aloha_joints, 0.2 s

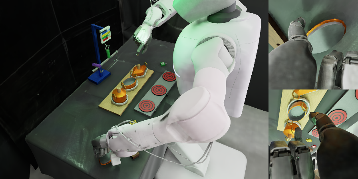R joints 118 -49 -37 107 -118 -9 21, 409 -75 199, 22 11 -97, -32 -93 -18, 31, tips -45 -76 198, -42 -115 198, -24 -79 95, -4 -82 90, 15 -87 80. L joints 56 -98 -4 98 -123 -8 0, 304 516 40, 2 25 -97, 100 -4 1, 92, tips -60 47 196, -60 156 196, -25 78 98, -4 80 93, 15 85 83. Camera -16 879 870, 32 -66 -68, -90 -43 -2
[0.980, -1.712, -0.065, 1.715, -2.146, -0.146, -0.008, 0.98, -0.060, 0.047, 0.196, -0.060, 0.156, 0.196, -0.025, 0.078, 0.098, -0.004, 0.080, 0.093, 0.015, 0.085, 0.083, 2.053, -0.850, -0.648, 1.870, -2.059, -0.152, 0.361, 0.33, -0.045, -0.076, 0.198, -0.042, -0.115, 0.198, -0.024, -0.079, 0.095, -0.004, -0.082, 0.090, 0.015, -0.087, 0.080]

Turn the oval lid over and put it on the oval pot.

[0.979, -1.709, -0.066, 1.713, -2.146, -0.148, -0.011, 1.00, -0.060, 0.047, 0.197, -0.060, 0.156, 0.196, -0.025, 0.078, 0.098, -0.004, 0.080, 0.093, 0.015, 0.085, 0.083, 2.063, -0.874, -0.638, 1.892, -2.048, -0.177, 0.362, 0.36, -0.045, -0.077, 0.198, -0.042, -0.114, 0.197, -0.024, -0.079, 0.095, -0.004, -0.081, 0.090, 0.015, -0.087, 0.080]
